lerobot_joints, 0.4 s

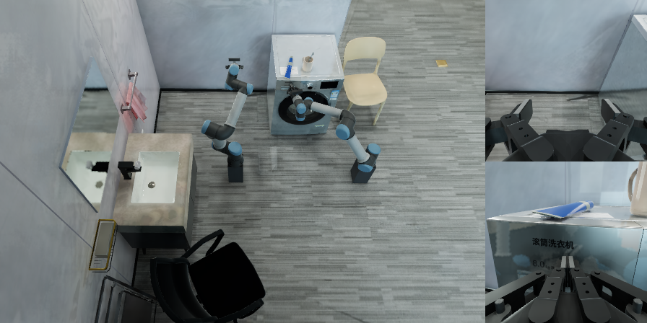R joints -119 -48 58 -181 -137 7, 462 117 785, 97 22 -11, 22 -98 1, 1. L joints 154 -107 77 -106 -70 -17, 499 603 983, 76 0 -64, 1 -100 0, 85. Camera -1782 527 3286, 51 0 -86, 1 -100 0
{"right_j1.pos": -119.5, "right_j2.pos": -48.5, "right_j3.pos": 58.4, "right_j4.pos": -180.5, "right_j5.pos": -137.1, "right_j6.pos": 6.7, "right_grip.pos": 1, "left_j1.pos": 154.4, "left_j2.pos": -107.3, "left_j3.pos": 76.9, "left_j4.pos": -106.5, "left_j5.pos": -70.5, "left_j6.pos": -17.3, "left_grip.pos": 100}

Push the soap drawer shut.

{"right_j1.pos": -119.5, "right_j2.pos": -48.5, "right_j3.pos": 58.8, "right_j4.pos": -180.8, "right_j5.pos": -137.2, "right_j6.pos": 6.7, "right_grip.pos": 0, "left_j1.pos": 154.4, "left_j2.pos": -107.3, "left_j3.pos": 76.9, "left_j4.pos": -106.5, "left_j5.pos": -70.5, "left_j6.pos": -17.3, "left_grip.pos": 100}
